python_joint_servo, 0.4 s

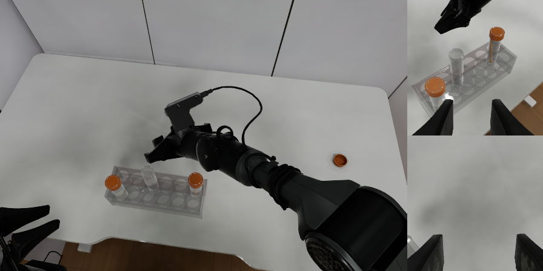R joints 45 112 -72 24 9 -15, 345 84 136, 42 58 -70, 68 -71 -18, 51. L joints -37 7 -28 -1 57 1, 100 218 273, 64 -57 -51, -66 -76 2, 26. Camera 19 -49 749, 49 6 -87, 13 -99 0
right.servo_j([0.780, 1.952, -1.256, 0.412, 0.162, -0.260])
right.gripper.move(0.051)
left.servo_j([-0.654, 0.123, -0.496, -0.016, 0.994, 0.025])
left.gripper.move(0.026)

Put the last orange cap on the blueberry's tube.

right.servo_j([0.544, 1.905, -1.088, 0.580, -0.053, -0.306])
right.gripper.move(0.052)
